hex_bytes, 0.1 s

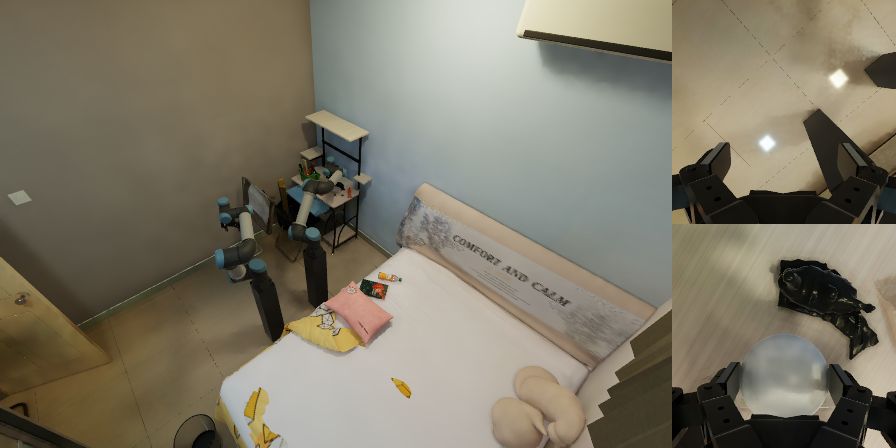R -46 1821 2656, 7 98 19, 94 0 -33, 68. L -791 1614 1706, 1 100 3, 100 -1 -3, 85. Camera 2666, -1 67 74, 100 1 0

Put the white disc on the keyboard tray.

6B87BD773800800800AC5800800800800800800002
